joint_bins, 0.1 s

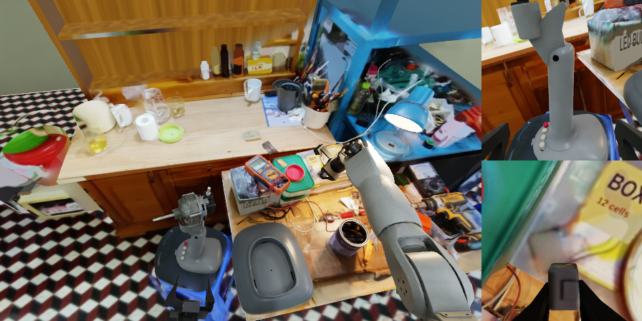R joints -33 -13 7 45 42 -32 61, 733 -289 129, 24 24 -94, 70 -71 0, 25. L joints -39 4 -5 -96 -13 -25 -12, 331 203 126, 99 -1 -11, -3 -97 -22, 89. Torso joints -269. Base. Camera 160 58 929, 63 0 -78, 0 -100 0

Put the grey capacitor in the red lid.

128 128 128 130 128 127 130 0 128 128 128 128 128 128 128 252 128 128 128 128
